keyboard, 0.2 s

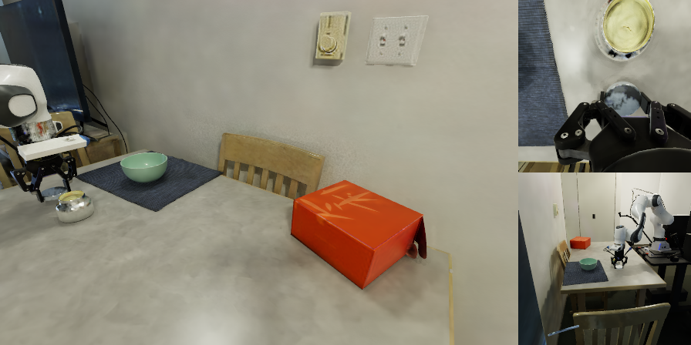R -580 380 646, -1 100 -1, -55 -1 -83, 63. Camera 414, 1 41 91, 100 -3 0

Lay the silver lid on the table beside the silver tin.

> f6 x40
